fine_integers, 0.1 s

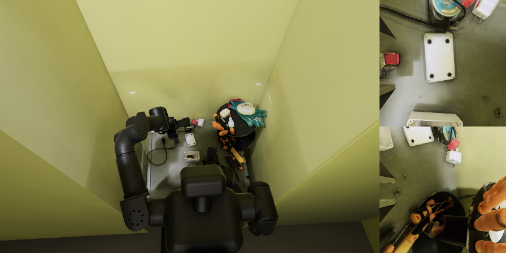R 358 -96 118, 76 -21 -61, -26 -97 1, 23. L 510 105 73, 3 -25 -97, -99 -12 0, 55. Camera -171 35 1303, 53 -1 -85, -5 -100 -2
35760,-9567,11793,26931,-3411,13123,2252,51006,10496,7333,22091,-19648,2864,5511

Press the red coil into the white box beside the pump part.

35198,-10905,12311,26562,-4090,13212,2370,51020,10541,7337,22095,-19618,2884,5600
